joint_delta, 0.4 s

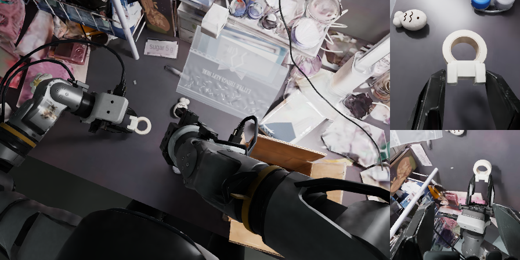R joints -151 -37 113 -29 -59 -24 9, 217 71 221, 36 47 -80, -92 7 -38, 53. L joints -6 70 -8 -4 -18 5 -70, 228 190 70, 15 -63 -76, -99 -14 -8, 33. Camera 99 -14 727, 24 10 -97, 37 -93 0

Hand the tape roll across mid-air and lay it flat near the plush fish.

R450271586411405364395501 L523396499780502291450485
